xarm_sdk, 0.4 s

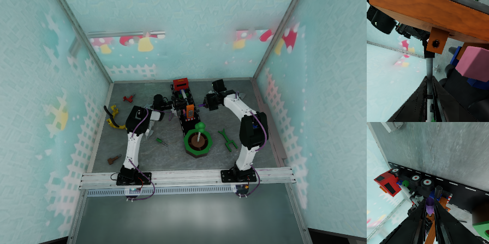R 432 -135 118, 36 42 -83, -86 -20 -47, 14. L 467 -11 100, 15 -99 2, -29 -7 -95, 9. Camera -148 6 953, 48 0 -88, -2 -100 -1
right.set_servo_cartesian([432.2, -134.6, 118.5, -150.3, 17.0, -67.5])
right.set_gripper_position(129)
left.set_servo_cartesian([466.8, -11.3, 100.3, -88.6, -17.5, -171.8])
left.set_gripper_position(84)

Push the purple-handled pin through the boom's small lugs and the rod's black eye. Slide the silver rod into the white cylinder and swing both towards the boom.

right.set_servo_cartesian([433.1, -130.5, 116.5, -150.4, 17.0, -67.5])
right.set_gripper_position(0)
left.set_servo_cartesian([465.6, -11.2, 94.2, -89.2, -17.4, -171.5])
left.set_gripper_position(0)
